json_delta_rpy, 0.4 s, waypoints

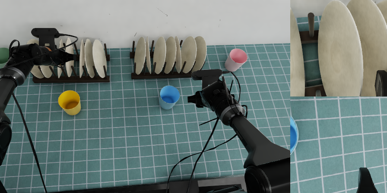R 327 -320 154, 33 -27 -90, -10 -96 25, 40. L 515 181 153, 52 -29 -81, -19 -96 22, 4. Camera -1 -6 910, 42 -11 -90, -7 -99 9

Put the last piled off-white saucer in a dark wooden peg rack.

{"right": {"position": {"x": 0.0, "y": -0.1, "z": 0.0}}, "left": {"position": {"x": -2.1, "y": 0.2, "z": -3.3}, "rotation": {"roll": 0.1, "pitch": 0.4, "yaw": 0.0}, "grip": 0.00}}
